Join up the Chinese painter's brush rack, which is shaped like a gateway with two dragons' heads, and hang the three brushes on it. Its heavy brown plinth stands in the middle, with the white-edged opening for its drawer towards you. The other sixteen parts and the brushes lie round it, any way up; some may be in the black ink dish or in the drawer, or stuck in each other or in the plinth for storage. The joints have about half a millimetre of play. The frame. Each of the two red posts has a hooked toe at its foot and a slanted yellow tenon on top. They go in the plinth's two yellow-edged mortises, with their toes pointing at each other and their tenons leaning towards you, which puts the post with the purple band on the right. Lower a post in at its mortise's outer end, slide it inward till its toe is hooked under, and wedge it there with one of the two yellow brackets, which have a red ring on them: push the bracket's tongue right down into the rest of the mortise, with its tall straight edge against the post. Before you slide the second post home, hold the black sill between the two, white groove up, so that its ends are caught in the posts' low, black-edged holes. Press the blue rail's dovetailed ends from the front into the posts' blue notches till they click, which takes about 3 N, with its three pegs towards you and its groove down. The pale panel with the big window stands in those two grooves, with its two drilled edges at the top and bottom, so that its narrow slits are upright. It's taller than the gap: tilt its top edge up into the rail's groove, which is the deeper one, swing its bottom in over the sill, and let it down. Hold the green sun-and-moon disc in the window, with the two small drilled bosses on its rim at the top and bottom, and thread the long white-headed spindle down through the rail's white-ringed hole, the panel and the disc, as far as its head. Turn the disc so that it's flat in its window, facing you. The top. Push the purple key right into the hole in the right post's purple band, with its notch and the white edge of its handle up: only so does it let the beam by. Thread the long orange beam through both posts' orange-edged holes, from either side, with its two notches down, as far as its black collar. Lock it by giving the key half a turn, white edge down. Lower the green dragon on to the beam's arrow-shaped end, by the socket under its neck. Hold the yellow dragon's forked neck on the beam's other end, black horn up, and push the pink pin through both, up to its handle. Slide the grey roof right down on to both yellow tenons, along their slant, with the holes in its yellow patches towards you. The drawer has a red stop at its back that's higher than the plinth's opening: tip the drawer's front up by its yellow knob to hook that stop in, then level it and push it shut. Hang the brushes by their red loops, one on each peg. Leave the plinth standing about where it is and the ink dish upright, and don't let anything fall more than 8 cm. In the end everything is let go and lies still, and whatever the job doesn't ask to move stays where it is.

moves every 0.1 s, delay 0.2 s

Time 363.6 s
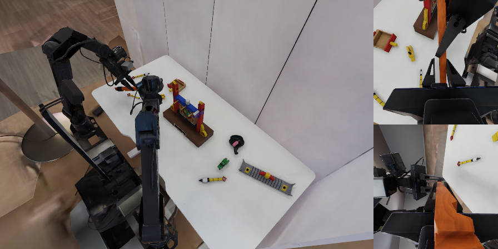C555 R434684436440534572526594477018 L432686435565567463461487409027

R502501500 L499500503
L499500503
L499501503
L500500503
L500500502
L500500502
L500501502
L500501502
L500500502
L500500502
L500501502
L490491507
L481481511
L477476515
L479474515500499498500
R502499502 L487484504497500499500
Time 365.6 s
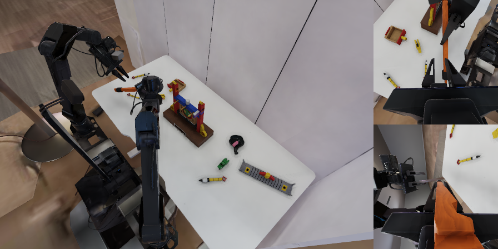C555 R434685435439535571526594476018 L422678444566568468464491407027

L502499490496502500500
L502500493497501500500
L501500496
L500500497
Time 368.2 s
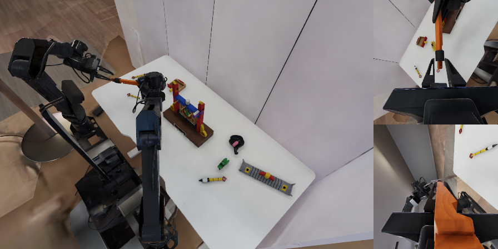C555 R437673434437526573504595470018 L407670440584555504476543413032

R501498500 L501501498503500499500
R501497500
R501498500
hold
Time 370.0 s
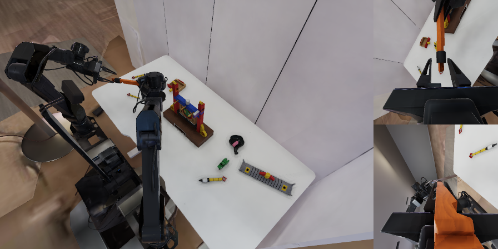C555 R437672434437526573504595470018 L411673440585552508479548415040

L507506499
L504505499
L503505499
L505506500
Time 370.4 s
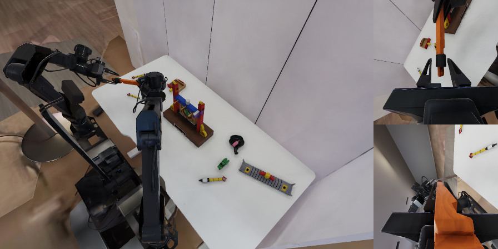C555 R437672434437526573504595470018 L413674439585551509479550416040

L506507500
L505506499
L502504499498500501460
L500503500499500501460
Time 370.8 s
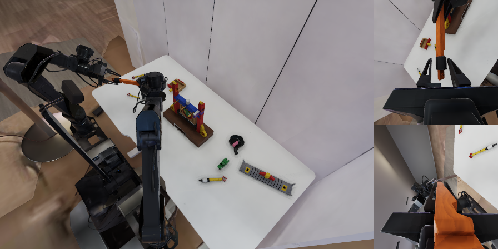C555 R437672434437526573504595470018 L415676440585551509479550416040

L499502501499500501473
L499502501499500501476
L500502500499500501476
L500502500500500501476
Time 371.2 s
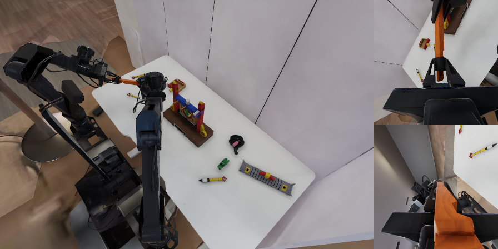C555 R437673434437526573504595469018 L415676439585552508478548415025

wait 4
R500499500501499499514
R500499500501500500513
R500499500500500500511
hold
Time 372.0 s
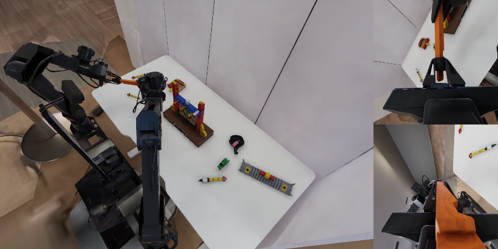C555 R437672434436525573504596471029 L415677440584553508478548415025

L501498499
hold
hold
hold
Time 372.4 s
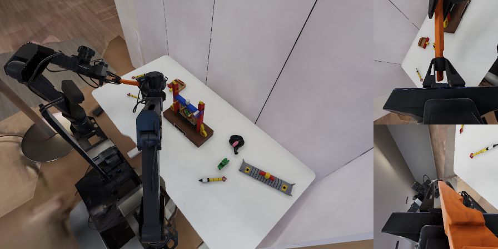C555 R437672434436526573504595470029 L415677439584553508478548415025

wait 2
R510497489
R519493478
R517493482
R517493484
R515494483
R518495482
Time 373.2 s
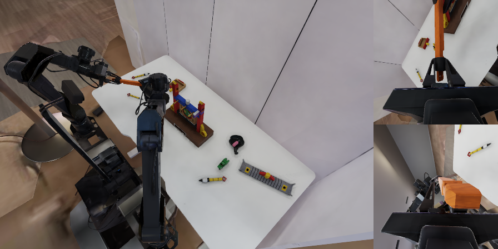C555 R442670427436526572505595470030 L415677439585553508478548415025

R512495489
R509498491
R508499491
R510499491
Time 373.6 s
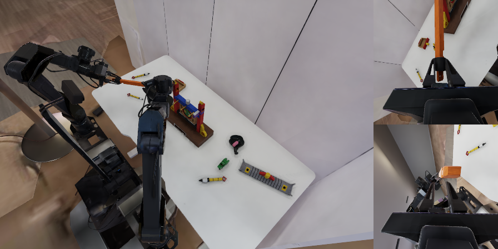C555 R446667422436525573505595471030 L415677439585553508478548415025

R509497493
R507498494
R507498494
R508498494
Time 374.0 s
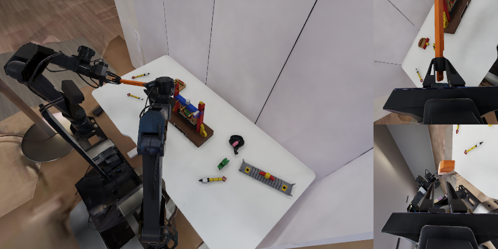C555 R449667419436526572505595470030 L415677439585553508478548415025

R508498494
R505500496
R502501498
R501502499
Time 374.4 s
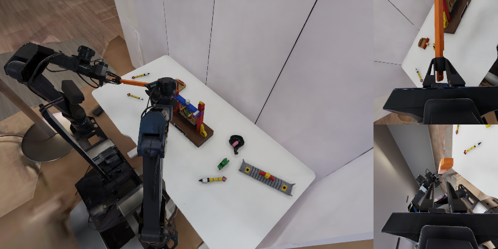C555 R451666417436526573504595470030 L415677439585553508478548415025

hold
hold
hold
hold
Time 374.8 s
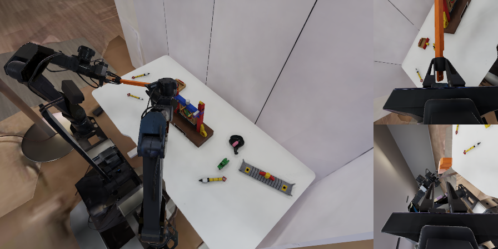C555 R451666417436526573504595470030 L415677439585553508478548415025

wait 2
R507495494502501496500 L501494505501502500490
R513490489503502491500 L503488509502503499490
R519488485505503488540 L513484520505507499490
R520490484506504487540 L520485525508511499490
R515497487503503491527 L518491521505509499490
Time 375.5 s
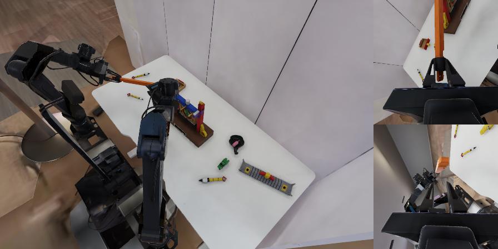C555 R455663414440528575515596476043 L416673442585553506474551418025

R513499488503503492508 L519494520505509499490
R515499488505503489500 L523494523507511498490
R514499489505503491500 L522495522506510498490
R515498489505503491500 L523498522505510499490
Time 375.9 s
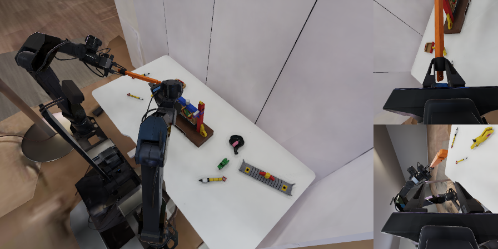C555 R461663409447532579528594481070 L424670452586552500464559428025

R516500487505503489500 L526498524506511499490
R514500489504503490500 L524498522506509499490
R515499489504504490500 L524502520505509499490
R516500488505504488500 L528503520507511499490
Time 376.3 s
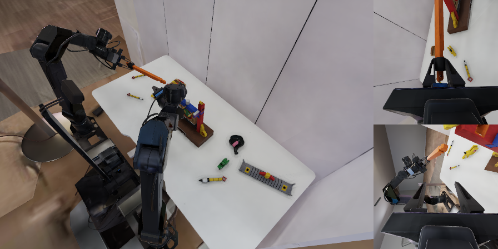C555 R467662404455533583541590487070 L433670460585552493456565438025

R514500489504503491500 L525502517505510499490
R515500489505503490500 L519507510503506499490
R519502487506504487500 L516508505503504499490
R521502485506505485500 L511505501502503499490
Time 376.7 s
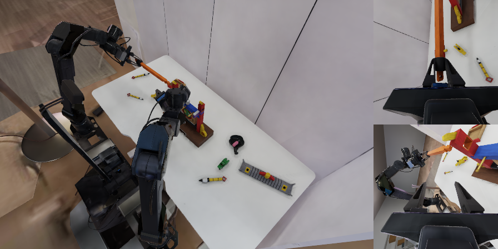C555 R472662401463533587554584492070 L441672466584552487450569448025

R521502485507505485500 L505502500
R520502486507504485500
R519503487506504487500
R513502491503503492500
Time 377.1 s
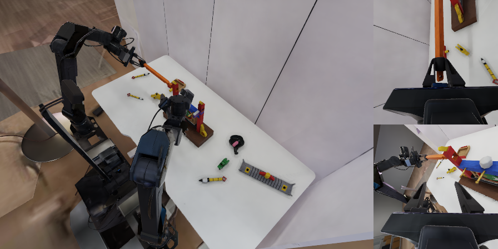C555 R481662395475530592571571497070 L443673466584552486449570450025

R511502494503503493500
R511502495504503492500
R510503495503502492500
R509503496502502494500
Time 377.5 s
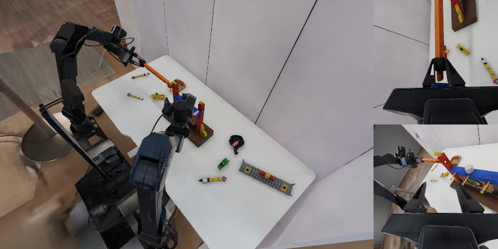C555 R485663392482527595579561498070 L443672467585552486449570450025

R506501498502502496500
R505503500501502497500
R505505502501501496500
R506506504501501496500
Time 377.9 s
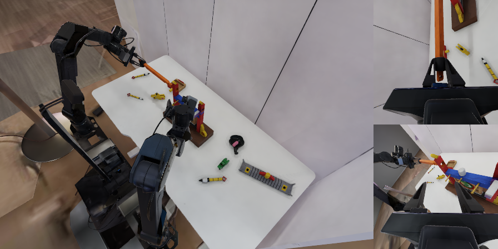C555 R488663391485525596583556498070 L443672467585552486449570450025

R505506503
R502505502
R501502501
R501502501
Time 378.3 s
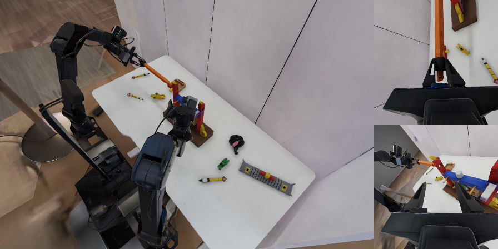C555 R489664392487524596585553499070 L443672467585552486449570450025

R501502501
R500502501
hold
hold
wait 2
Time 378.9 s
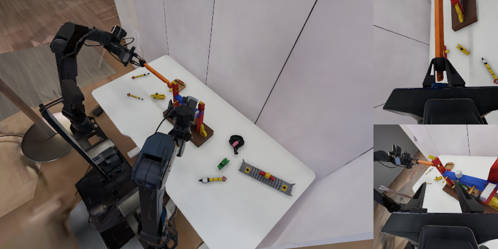C555 R490664392487525596585553498070 L443672467585552486449570451025

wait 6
L502498497
L504497494500499501490
L505498491
L505498491501500501490
L503499494
L503500495
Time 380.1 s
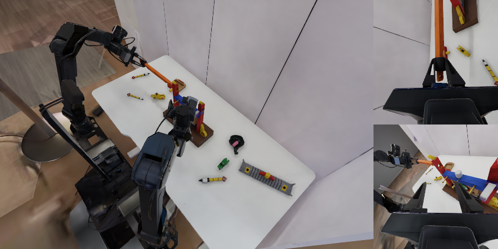C555 R490664392487525596585553498070 L445671465585551486449571451025

L503500495
L503501494
L503501493
L502501495
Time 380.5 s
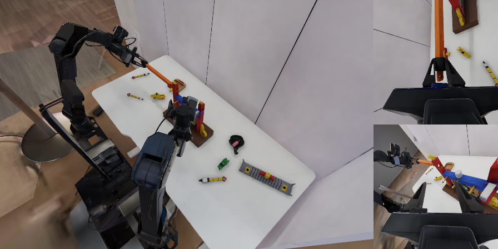C555 R490664392487525596585553498070 L447671463585551486449571452025

L500500497
hold
hold
hold
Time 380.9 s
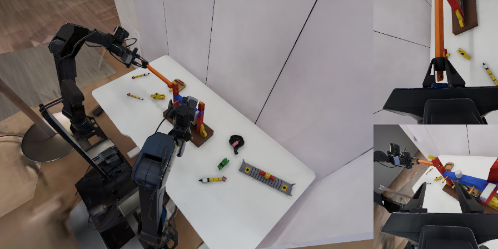C555 R490664392487525596585553498070 L447671462585552486449571452025

hold
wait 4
L503501497
L505502494499501500490
L504501494
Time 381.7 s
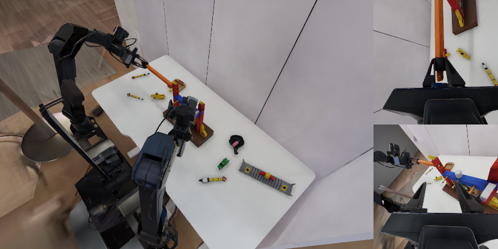C555 R490664392487525596585553498070 L447671462584552487449570451025

L504500496
L505500496
L505500495
L505500495
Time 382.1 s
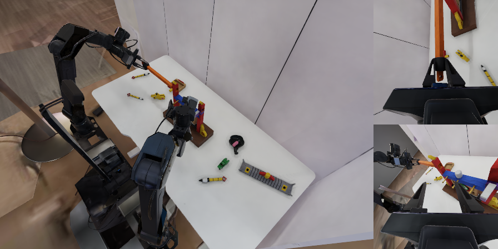C555 R490664392487525596585553498070 L449672460584552485448570451025

L506500495
L506499495
L503499497
hold
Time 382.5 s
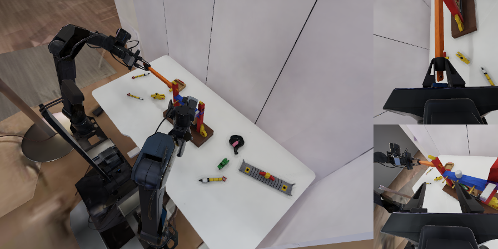C555 R490664392487525596585553498070 L451672458584552485448570451025

hold
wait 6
L503500497
L505500493501499500490
L506499492
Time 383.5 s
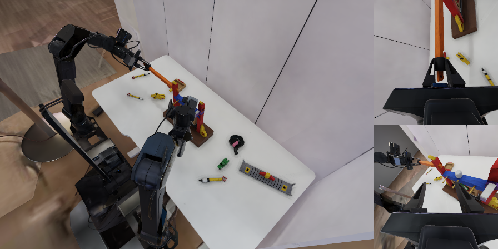C555 R490664392487525596585553498070 L451672458584552486448570451025

L505499492
L504500495
L505501495
L505500495
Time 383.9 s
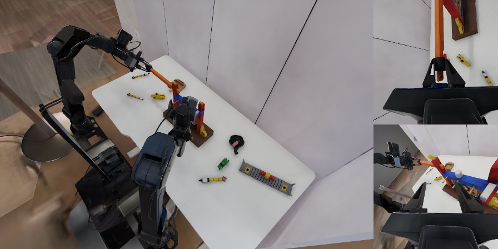C555 R490664392487525596585553498070 L454672455584552487449571451025

L505500494
L503500497
hold
hold
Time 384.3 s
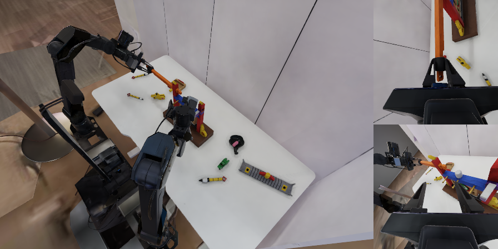C555 R490664392487525596585553498070 L455672453584552486449571451025

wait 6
L505501495500500500507
L509501491
L510500488
L506500493
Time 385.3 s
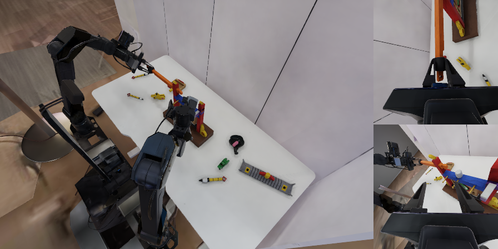C555 R490664392487525596585553498070 L457672452584552487449570451025

L504500494
L504500495
L505500493
L505499494
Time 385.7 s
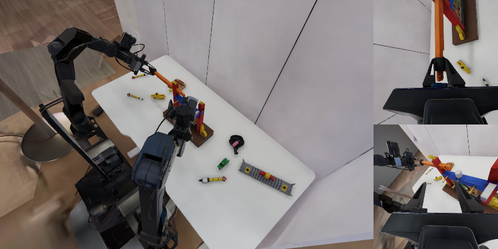C555 R490664392487525596585553498070 L459672450584552486449570451025

L505500494
L505500494
L503500496
hold
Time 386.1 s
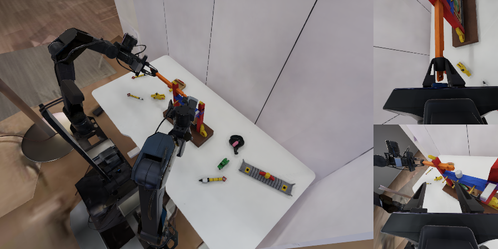C555 R490664392487525596585553498070 L461672447584552486449570451025

hold
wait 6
L505500496
L509500492
L508500492
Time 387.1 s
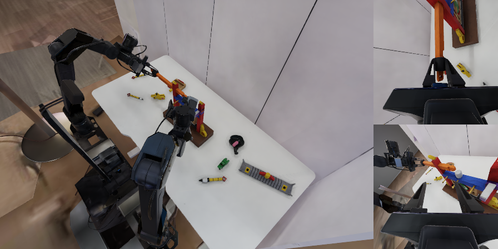C555 R490664392487525596585553498070 L462672447584552487449571451025

L507501493
L507501493
L507501492
L505501495
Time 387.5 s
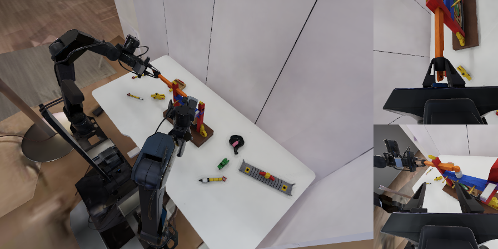C555 R490664392487525596585553498070 L465672444584552487449571451025

L504501497
L505501496500500501500
L506502495
L506502494
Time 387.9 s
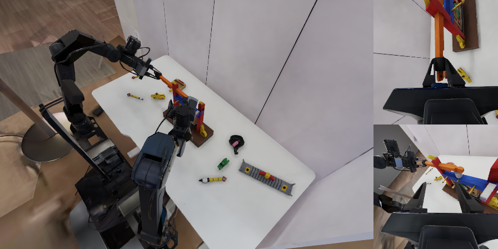C555 R490664392487525596585553498070 L467672442584552487449571451025

L505502496
L503502498
L501502499
L501502499
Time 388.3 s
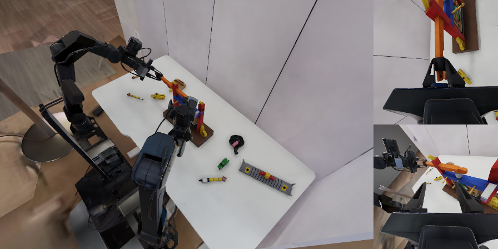C555 R490664392487525596585553498070 L468672440584553487448571452025

hold
hold
hold
hold
hold
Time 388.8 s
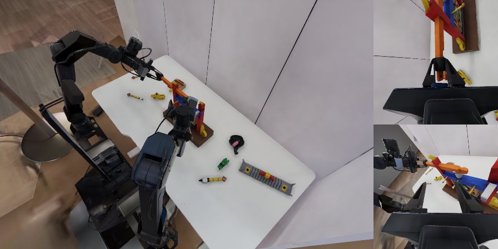C555 R490664392487525596585553498070 L468672440584552487448571451025

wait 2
L505500496
L509498492501499501500
L507498493
L506499492
L506500494500500499500
L507500493
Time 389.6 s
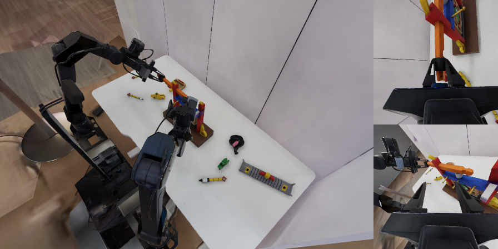C555 R490664392487525596585553498070 L471672438584554488448570451025

L504499496
L503499496
L504499496
L505499495499500499500
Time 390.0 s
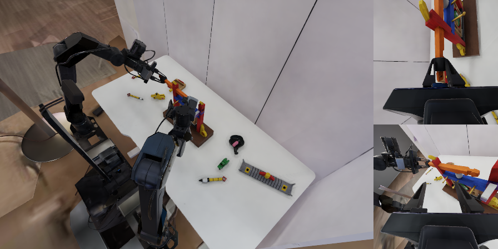C555 R490664392487525596585553498070 L473672436584553487448570451025

L505499495
L503499497
L502499497
L501499498
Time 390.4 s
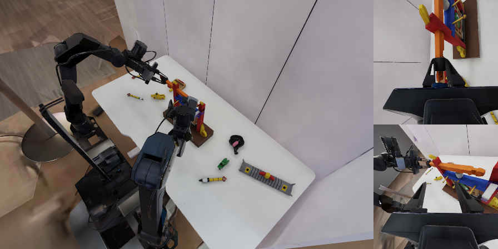C555 R490664392487525596585553498070 L475672434584553488449570451025

L501499498
L501499498
L501499498
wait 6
L501498498501500501500
L502498496502499502500
L502498496
hold
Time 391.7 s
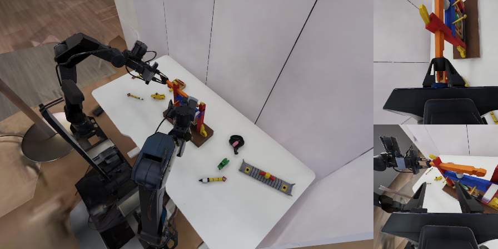C555 R490664392487525596585553498070 L475672433584554489448570451025

L498499504
L498499504
L498499504
L498500504
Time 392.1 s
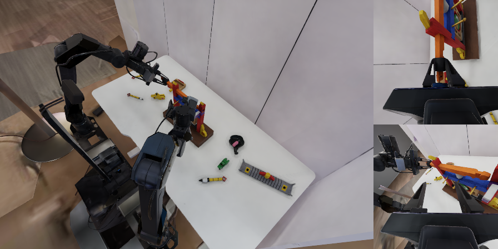C555 R490664392487525596585553498070 L476672432583554489448570452025

L499500504
L499500503
hold
hold
hold
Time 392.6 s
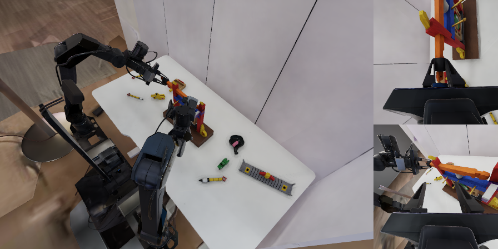C555 R490664392487525596585553498070 L476672433583554489448570451025

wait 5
L500500500
L500501499500499500500
hold
L500501499500498500500
L502500498
L504501496
L505501495
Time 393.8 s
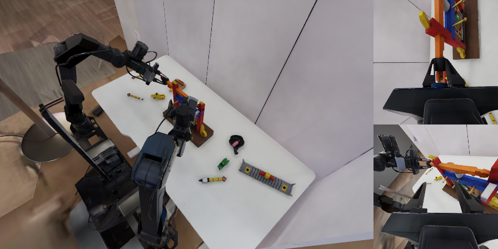C555 R490664392487525596585553498070 L476672433583554491449570450025

L505500494
L504501496
L503501498
L502501499
